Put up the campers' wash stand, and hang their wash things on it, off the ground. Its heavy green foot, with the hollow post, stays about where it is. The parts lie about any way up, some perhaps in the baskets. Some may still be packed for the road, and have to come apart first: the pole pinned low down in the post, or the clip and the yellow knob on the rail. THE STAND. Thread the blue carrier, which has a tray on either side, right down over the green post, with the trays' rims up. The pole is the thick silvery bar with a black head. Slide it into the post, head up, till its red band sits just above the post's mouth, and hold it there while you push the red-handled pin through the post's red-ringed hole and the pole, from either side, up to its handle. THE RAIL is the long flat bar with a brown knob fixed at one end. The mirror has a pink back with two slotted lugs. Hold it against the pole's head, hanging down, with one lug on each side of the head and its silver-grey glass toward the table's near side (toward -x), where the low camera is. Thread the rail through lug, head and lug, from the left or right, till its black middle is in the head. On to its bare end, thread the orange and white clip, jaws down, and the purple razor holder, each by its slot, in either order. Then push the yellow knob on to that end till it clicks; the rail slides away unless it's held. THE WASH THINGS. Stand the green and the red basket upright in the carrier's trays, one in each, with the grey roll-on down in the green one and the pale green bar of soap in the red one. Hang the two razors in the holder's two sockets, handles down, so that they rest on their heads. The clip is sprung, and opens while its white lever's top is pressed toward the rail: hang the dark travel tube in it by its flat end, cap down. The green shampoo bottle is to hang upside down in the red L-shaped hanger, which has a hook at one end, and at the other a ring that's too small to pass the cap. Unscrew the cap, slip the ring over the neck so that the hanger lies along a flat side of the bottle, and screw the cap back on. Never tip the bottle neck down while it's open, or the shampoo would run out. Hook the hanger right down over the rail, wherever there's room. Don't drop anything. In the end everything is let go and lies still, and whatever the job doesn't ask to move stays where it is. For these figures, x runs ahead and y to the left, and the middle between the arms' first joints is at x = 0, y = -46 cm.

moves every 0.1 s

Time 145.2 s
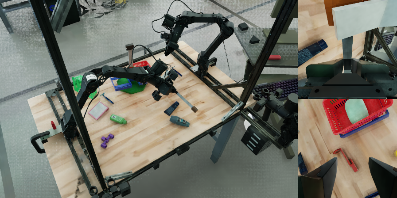C548 R527715537460584463497539592041 L537730473576564513558426534014

R502481482492502491500
R502484481492503490500
R501483476489503488500
R501483471486503486505
R502487472486503485505
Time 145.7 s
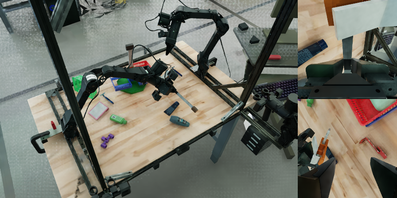C548 R528707524475582449511555583045 L537730473575564513558426534014

R502493472487503485500
R501496471487503485500
R501502471487503485500
R501505471487503485500
R501510475488503487500
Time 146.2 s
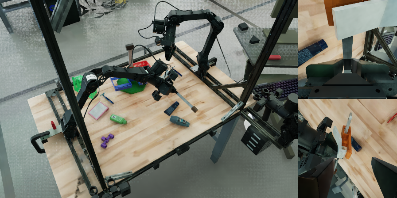C548 R530707510492573432531566568047 L537730473575564513558426534014

R500511480491502490500
R500510484493501492500
R500507489495501494500
R501506491496501495500
R500506493496501496500
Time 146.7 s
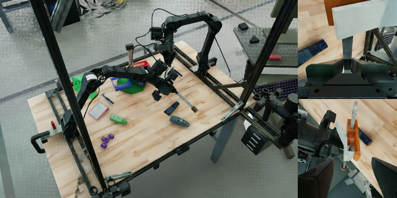C548 R530711503499566425540569560047 L537730473575564513558426534014

R500506494497501496500
R500505495498501497500
R500504496498501497500
R500503496498500498500
R500503496498500498500
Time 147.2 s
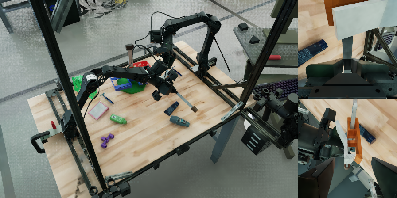C548 R530713500501563423543569557047 L537730473575564513558426534014

R500503496498501498500
R500502497
hold
hold
hold
